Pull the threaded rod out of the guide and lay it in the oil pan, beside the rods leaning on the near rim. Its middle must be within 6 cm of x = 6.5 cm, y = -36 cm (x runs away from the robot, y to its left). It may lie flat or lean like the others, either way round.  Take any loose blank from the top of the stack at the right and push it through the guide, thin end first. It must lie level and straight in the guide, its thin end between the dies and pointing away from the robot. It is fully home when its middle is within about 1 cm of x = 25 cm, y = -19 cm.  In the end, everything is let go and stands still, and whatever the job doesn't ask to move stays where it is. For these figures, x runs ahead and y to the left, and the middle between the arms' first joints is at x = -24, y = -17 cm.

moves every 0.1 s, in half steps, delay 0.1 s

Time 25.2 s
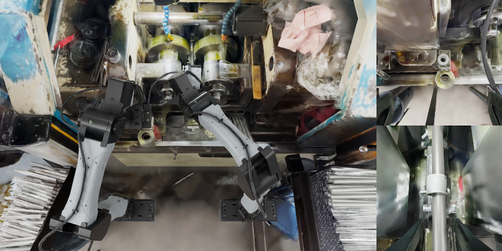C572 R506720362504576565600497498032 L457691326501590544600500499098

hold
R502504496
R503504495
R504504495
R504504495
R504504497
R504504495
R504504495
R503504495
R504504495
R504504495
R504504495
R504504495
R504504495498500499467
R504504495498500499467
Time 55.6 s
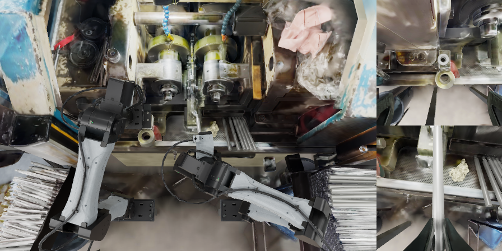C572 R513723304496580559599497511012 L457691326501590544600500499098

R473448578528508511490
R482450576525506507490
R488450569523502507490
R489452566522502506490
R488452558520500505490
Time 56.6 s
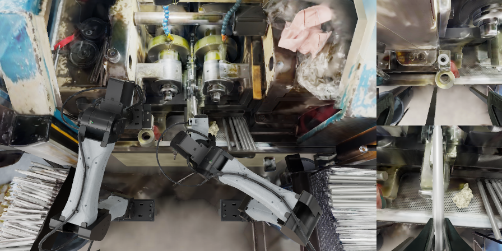C572 R510722319497576565600499506012 L457691326501590544600500499098

R486458540515500507490
R487458533515500507490
R487456527515500507490
R488456525515500507490
R489456524515500507490
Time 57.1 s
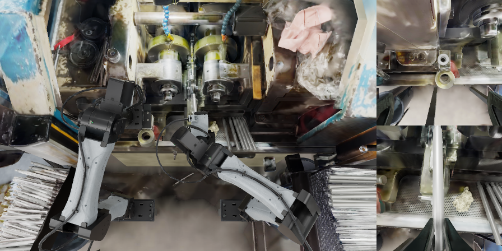C572 R510722321497576565600499507012 L457691326501590544600500499098

R489456524515500507490
R489456524515502507490
R489456524515502507490
R489456524516502508490
R489456524515502507490
R489458524515502507490
R492458523515502507490
R490458522515502507490
R492458523515502507490
R492458523515502507490
R492458523515502507490
R492458523515502507490
R490458522515502507490
R493462521515502507490
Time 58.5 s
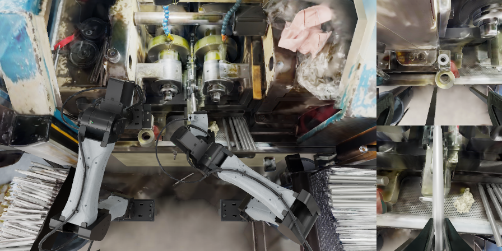C572 R509721322496575566600499507012 L457691326501590544600500499098

R497472516512502503490
R503480512508502502490
R503480512509502500490
R504480511508504502490
R502480510508502502490
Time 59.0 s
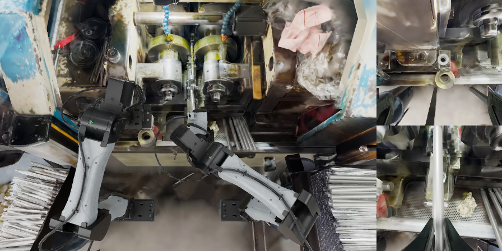C572 R508719323494574567600501508012 L457691326501590544600500499098

R502482510508502502490
R502482510508502502490
R504478506505504504490
R505474503503504508490
R503474508501506507490
R501476512501506507490
R501482512500506504490
R501492512
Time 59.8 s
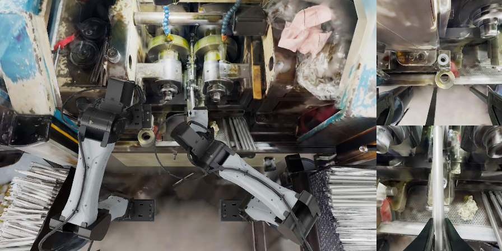C572 R508716325493572569600504506012 L457691326501590544600500499098

R500498513497506501490
R499498511
R499494513
R498492514497506501490
R498492514
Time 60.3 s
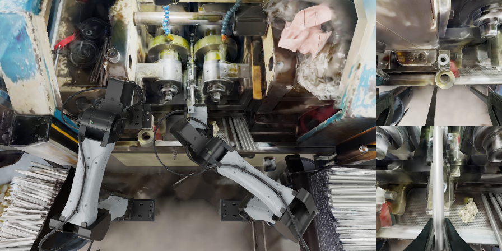C572 R508716327494573568600504505012 L457691326501590544600500499098

R500494515
R501498512498506499490
R502498510
R500496513
R502494514498506499490
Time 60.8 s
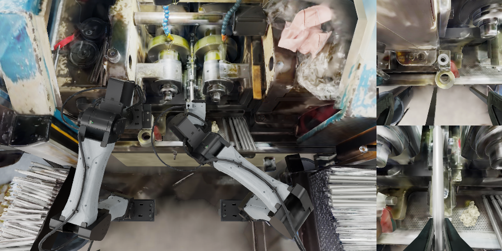C572 R507716330495573568600504503012 L457691326501590544600500499098

R501492516500506500490
R500494515
R500496515498506499490
R501494516500506500490
R501492522502508501490
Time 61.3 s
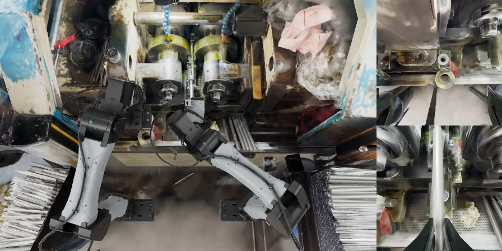C572 R506716332497575566600503502012 L457691326501590544600500499098

R501490527504508502490
R500488529505510503490
R499490535505510503490
R500500500500500500490
hold
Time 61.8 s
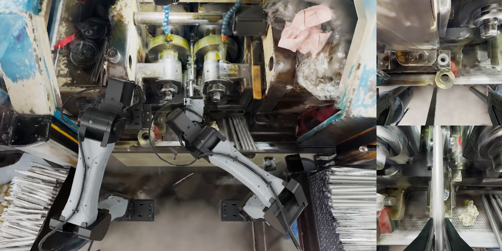C572 R506716332498576565600501502012 L457691326501590544600500499098

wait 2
R502500496
R502500490502498501490
R509498486
R512496484
R513494482501498503490
R515492478
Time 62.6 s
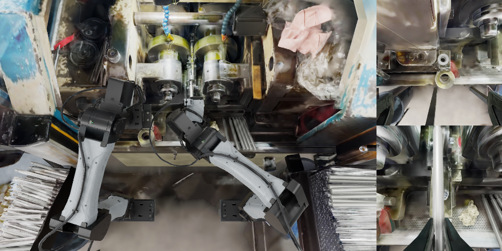C572 R506716331498576565600501502012 L457691326501590544600500499098

R515492478503498504490
R513492482
R509494485
R505494489
R504496491
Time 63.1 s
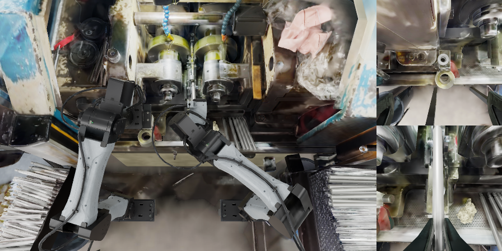C572 R508716330497575566600503502012 L457691326501590544600500499098

R504496491
R504494491
R504494491
R504494491
R504494491
R504494491
R505496494
R503498495
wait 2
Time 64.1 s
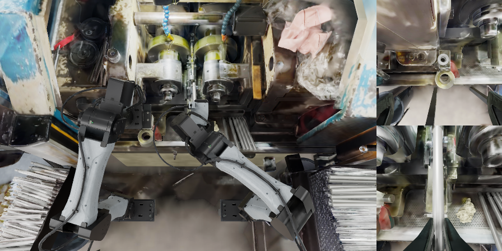C572 R509715329496575566600503502012 L457691326501590544600500499098

hold
R498502504
R497502507500502500490
R494502513
R493502519500504500490
R492500518
R487500523
R487498527500504500490
R487494527
R488490530502506501490
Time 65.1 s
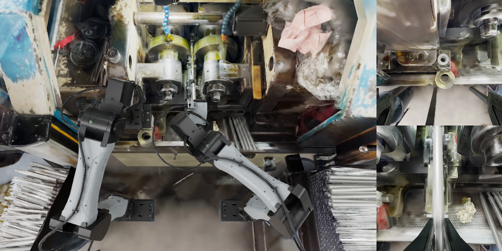C572 R508716330497576565600502502012 L457691326501590544600500499098

R489488533502506501490
R490490531502506501490
R492492532502506501490
R492492532502506501490
R493492530502506501490
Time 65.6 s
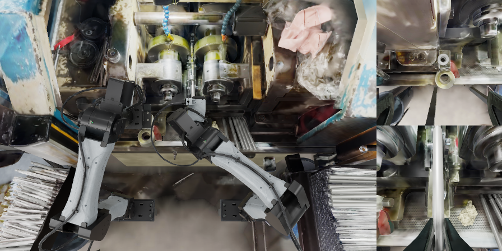C572 R507716332498576565600502501012 L457691326501590544600500499098

R492492536502508501490
R490492541504508502490
R491492542504508502490
R493494548507508503490
R500500500500500500490
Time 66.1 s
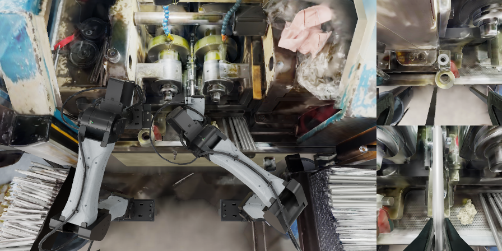C572 R507716332499577564600501501012 L457691326501590544600500499098

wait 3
R504500497
R504500491500498500490
R504500491
R506498487
R506494487502498501490
R505494489
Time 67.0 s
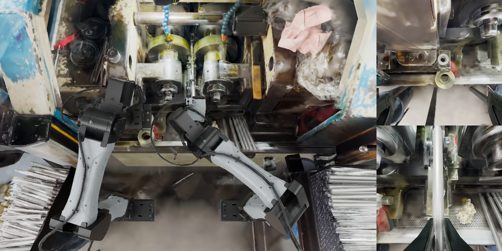C572 R508716331499577564600501501012 L457691326501590544600500499098

R504494486
R502492486502498501490
R501496487
R502498492
R500498496
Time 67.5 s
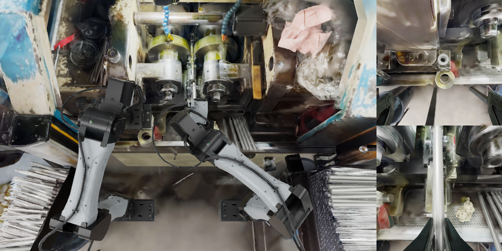C572 R509715329497576565600502502012 L457691326501590544600500499098

R500500496
R500500496
R500500496
R500500496
R500500496
R500500496
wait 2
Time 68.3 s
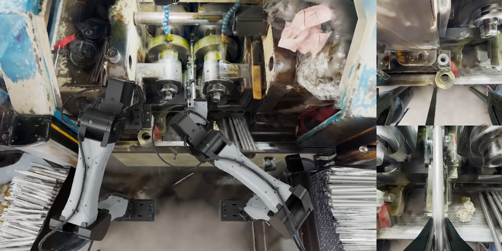C572 R508714329497576565600502502012 L457691326501590544600500499098

R505500498
R505500498
R505500498
R504500500
R504502500
R503502499
R503502499
R504502500
R504502500
R503502499
R503500499
R503500499
R504500500
R504500500
R503502504
R500502509
R498500514501504498490
R498500519
R497500521
R495500524499506497490
R491500529499506497490
R491498529
R495494531500506500490
R496492533502508501490
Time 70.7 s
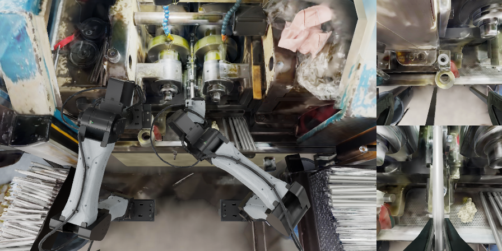C572 R507715330497577564600501502012 L457691326501590544600500499098

R496492531502508501490
R496494533500508500490
R495496535500508500490
R496494533500508500490
R496496531500508500490
